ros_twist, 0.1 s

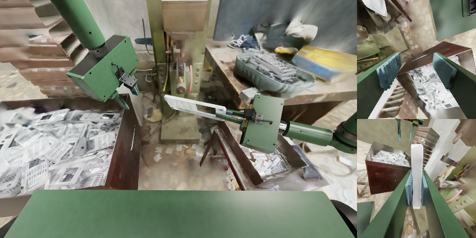R 404 -134 968, 45 88 -14, 85 -37 38, 11. L 435 158 1004, 16 -6 -99, -91 37 -17, 54. Base. Head 0 50. Camera 138 0 1259, 64 1 -77, 1 -100 0

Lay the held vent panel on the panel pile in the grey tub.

right_twist: {linear: {x: 0.020, y: -0.264, z: 0.075}, angular: {x: -0.35, y: -0.21, z: -0.19}}
right_gripper: {position: 0.000}
left_twist: {linear: {x: 0.000, y: 0.000, z: 0.000}, angular: {x: 0.00, y: 0.00, z: 0.00}}
left_gripper: {position: 0.055}
cmd_vel: {linear: {x: 0.000, y: 0.000}, angular: {z: 0.00}}
head: {pan: 0.00, tilt: 0.00}
